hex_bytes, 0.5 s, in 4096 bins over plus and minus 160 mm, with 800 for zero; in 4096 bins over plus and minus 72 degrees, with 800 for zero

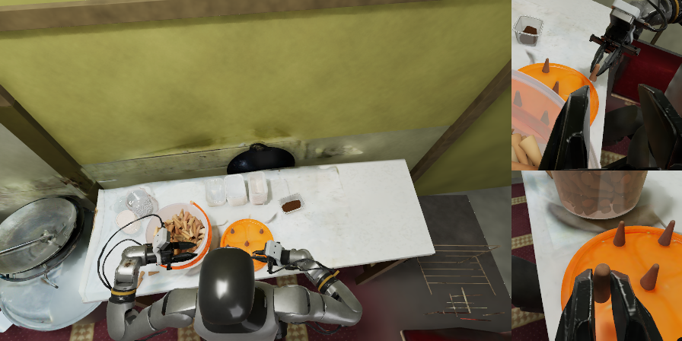R -4 1010 265, -89 42 17, 20 3 98, 10. L -193 880 247, 96 23 18, 25 -33 -91, 30. Camera 1114, 0 86 52, 100 0 0

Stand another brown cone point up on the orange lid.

80580180180D7FF805EB58008008008008008009EA
